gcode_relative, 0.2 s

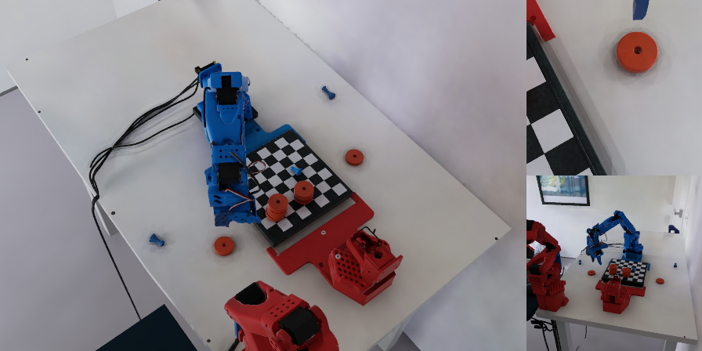R 217 -139 80, 1 1 -100, -54 -84 -2, 43. Camera 630 -405 931, -45 35 -82, 60 80 1

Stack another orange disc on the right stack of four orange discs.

G91 G1 X-5.5 Y-14.6 Z-10.6 A0.7 B0.9 C-1.4 S44.4
